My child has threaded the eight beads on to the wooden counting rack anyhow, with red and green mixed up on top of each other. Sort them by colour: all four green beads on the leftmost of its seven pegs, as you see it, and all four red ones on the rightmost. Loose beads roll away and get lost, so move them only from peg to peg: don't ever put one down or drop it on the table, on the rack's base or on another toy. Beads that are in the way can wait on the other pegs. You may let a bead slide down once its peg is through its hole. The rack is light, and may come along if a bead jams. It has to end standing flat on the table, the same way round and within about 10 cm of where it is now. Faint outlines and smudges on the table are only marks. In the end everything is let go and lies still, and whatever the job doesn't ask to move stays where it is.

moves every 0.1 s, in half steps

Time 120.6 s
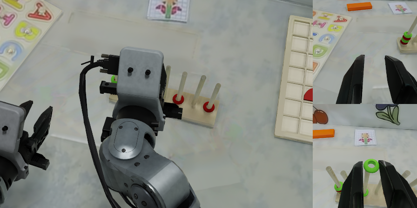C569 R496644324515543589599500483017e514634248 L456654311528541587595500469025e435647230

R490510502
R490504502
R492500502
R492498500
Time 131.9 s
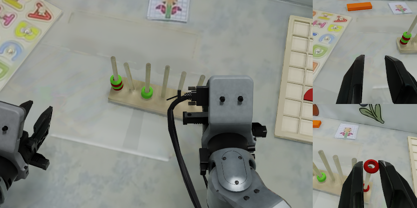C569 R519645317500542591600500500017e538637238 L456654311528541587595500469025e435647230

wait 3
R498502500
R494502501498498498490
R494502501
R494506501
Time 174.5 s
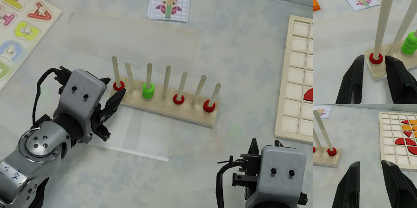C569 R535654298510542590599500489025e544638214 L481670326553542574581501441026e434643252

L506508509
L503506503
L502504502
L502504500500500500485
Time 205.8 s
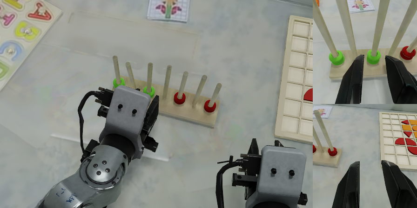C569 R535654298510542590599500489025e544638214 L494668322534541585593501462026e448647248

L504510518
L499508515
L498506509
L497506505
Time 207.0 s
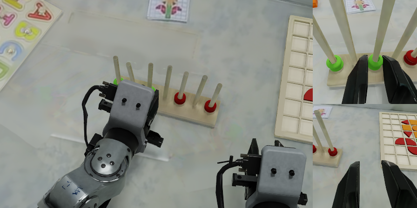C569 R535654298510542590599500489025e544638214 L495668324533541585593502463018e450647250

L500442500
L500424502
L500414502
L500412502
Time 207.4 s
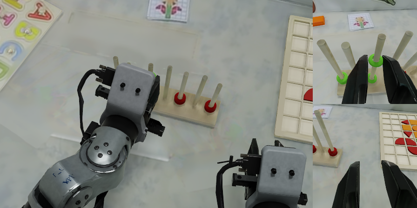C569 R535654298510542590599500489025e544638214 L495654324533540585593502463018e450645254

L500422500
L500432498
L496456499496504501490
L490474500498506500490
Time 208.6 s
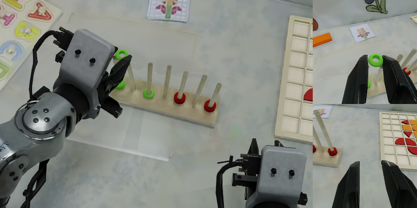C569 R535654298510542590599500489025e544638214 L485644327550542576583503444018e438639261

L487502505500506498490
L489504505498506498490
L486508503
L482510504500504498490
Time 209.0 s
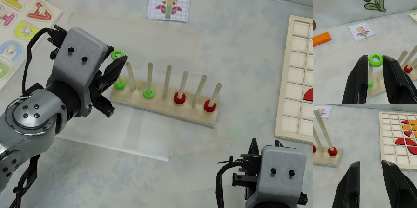C569 R535654298510542590599500489025e544638214 L484645327553542573581502441018e436639261

L489506505
L491500506
L495500503
L495498503
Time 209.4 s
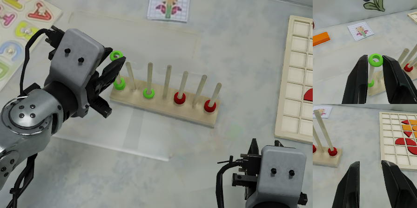C569 R535654298510542590599500489025e544638214 L483645327554542573580501440018e435639260

L493498504
L493500504
L495500503
L494500501
L496500501
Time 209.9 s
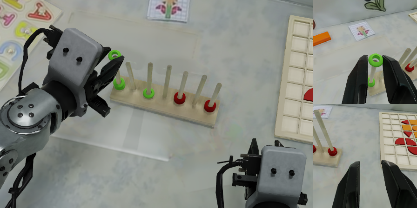C569 R535654298510542590599500489025e544638214 L483646327554542573580501440018e434639260

hold
hold
hold
hold
L502500500
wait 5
L502502498
hold
L502504500
L502504500
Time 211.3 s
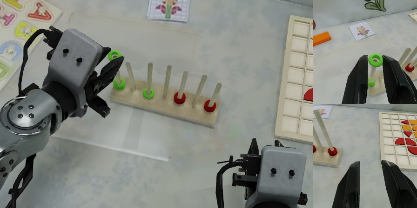C569 R535654298510542590599500489025e544638214 L483646327554541573580502440018e434639260

L500506500
L498510500
L498512500
L498510500
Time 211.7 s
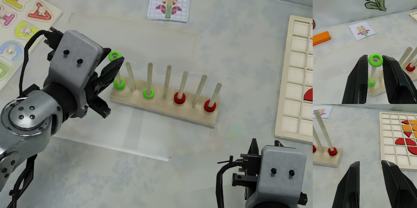C569 R535654298510542590599500489025e544638214 L483646327554541574580502440018e434639259

L500506500
L500504500
L500504500
L498504500
hold
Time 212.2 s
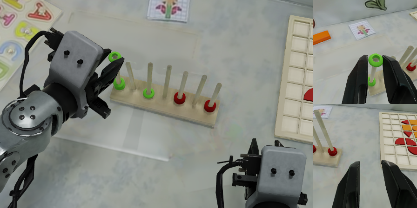C569 R535654298510542590599500489025e544638214 L483647327554541573580501440018e434639259

hold
hold
L500506500
L500512500
L500510500500500500514
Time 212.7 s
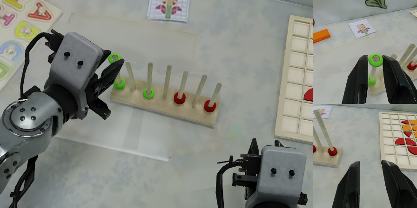C569 R535654298510542590599500489025e544638214 L483648327554542573580501440019e434639259

L500504500500502500508
hold
hold
hold
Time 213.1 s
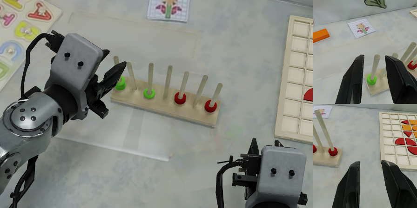C569 R535654298510542590599500489025e544638214 L483649327554542573580501440026e434639258

hold
L489500486
L479500470
L495516460502490500500
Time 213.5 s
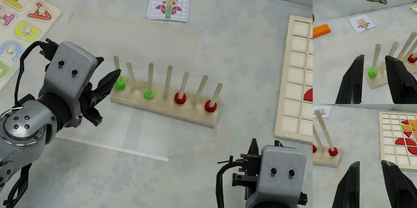C569 R535654298510542590599500489025e544638214 L480650324553543573580501441026e433640256

L520534459502482498500
L523530472502484500500
L524534480504482501500
L529542481504480501500
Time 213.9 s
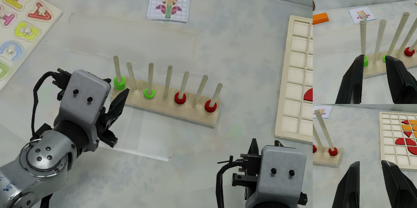C569 R535654298510542590599500489025e544638214 L484657319545542579586501450026e436645249

L531544481502484500500
L522538489502486502500
L521536493502486502500
L521534493500488500500
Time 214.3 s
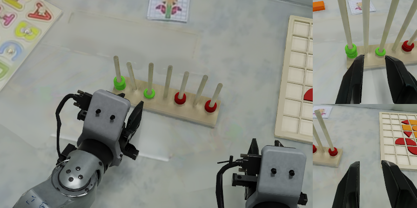C569 R535654298510542590599500489025e544638214 L488664317538541583591501458026e442647245

L519530494500490502500
L517524494500492500500
L513518495
L510514500
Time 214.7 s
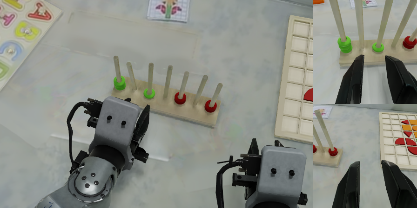C569 R535654298510542590599500489025e544638214 L490668317534541585593501463026e445648244

L509512504
L512508508
L514506509
L511504506
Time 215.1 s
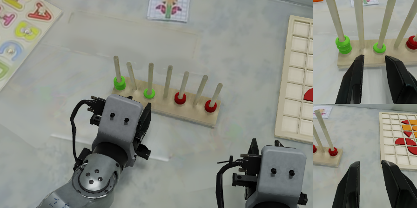C569 R535654298510542590599500489025e544638214 L491670319533542585593502463026e446648245

L509502502
L508498500
L508496498
L508496498
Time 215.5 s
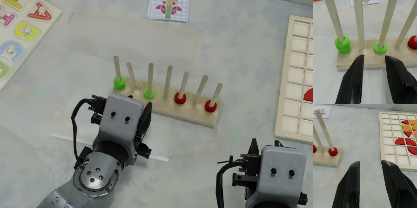C569 R535654298510542590599500489025e544638214 L491670319533542585593502463026e447648245

L508496498
L506498499
L506498499
L504498499
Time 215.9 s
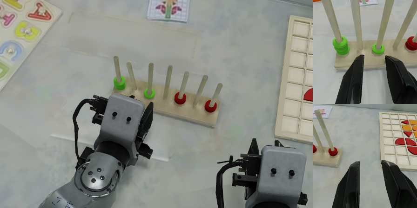C569 R535654298510542590599500489025e544638214 L492670319533541585593501463026e447648245

hold
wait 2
L508502507
L513504513
L513508520
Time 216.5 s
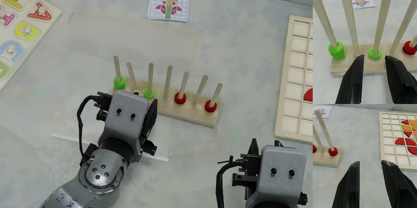C569 R535654298510542590599500489025e544638214 L493669321534541585593501462026e448648247

L509510521
L504508518
L501508512
L497506507
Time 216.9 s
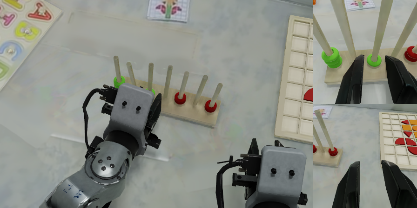C569 R535654298510542590599500489025e544638214 L495670323534541585593501462026e450647249

L499504504
L498502502500498502485
L497500503500498502485
L498500502500498500491
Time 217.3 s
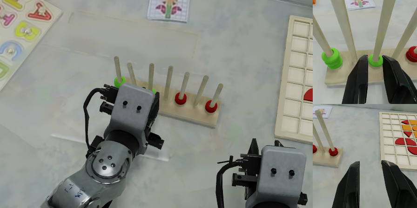C569 R535654298510542590599500489025e544638214 L495671323534541585593501462018e450647249

L498500500500500500493
L498500500500500500493
L498500500500500500493
L498484500
L498468500
L498440502
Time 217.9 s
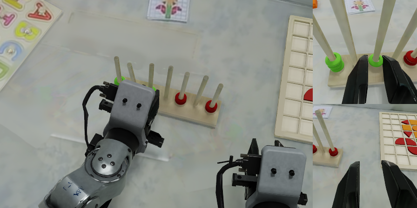C569 R535654298510542590599500489025e544638214 L495667324533541585593502463018e450647250

L500422502
L500410502
L500408500
L500418498
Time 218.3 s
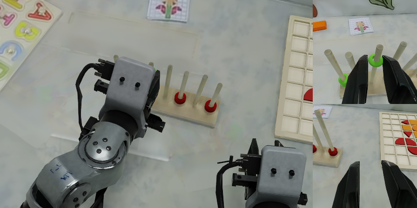C569 R535654298510542590599500489025e544638214 L495651325533540585593502463018e452645255

L502428498
L495454497496502501490
L489474498496506501490
L472492504496516501490
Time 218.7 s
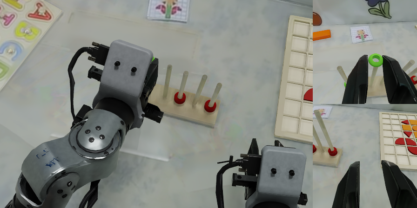C569 R535654298510542590599500489025e544638214 L494643325535541584592502461018e453643259

L463496508498524500490
L471498507500522500490
L478502503500520498490
L482504502499518496490
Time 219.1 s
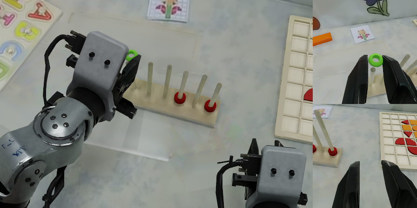C569 R535654298510542590599500489025e544638214 L488643326544542579586503450018e444641261

L479506505497514497490
L482506504497512497490
L482506504498510498490
L484504503500508498490
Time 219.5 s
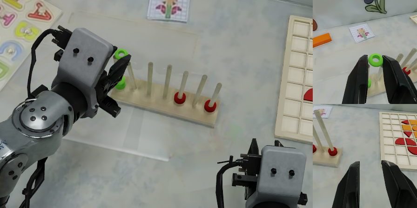C569 R535654298510542590599500489025e544638214 L485643327551542575582503443018e438640261

L486506503500506498490
L486510503500504498490
L485510505500504500490
L489506505
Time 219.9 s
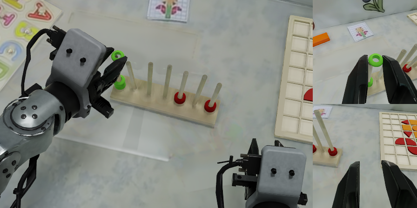C569 R535654298510542590599500489025e544638214 L484645327554541573580502440018e436639260

L491504504
L495504503
L493504504
L492502502
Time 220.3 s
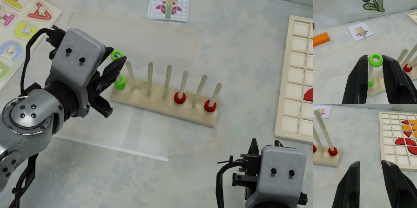C569 R535654298510542590599500489025e544638214 L484645327554542573580502440018e435639260

L492500502
L494500501
hold
hold
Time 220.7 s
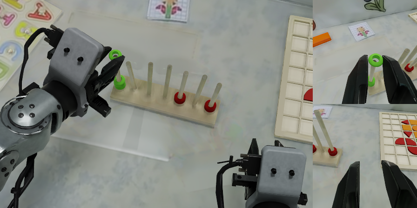C569 R535654298510542590599500489025e544638214 L483645327554542573580502440018e435639260

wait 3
L500500502
L500502502
hold
hold
L500504500
L500504500
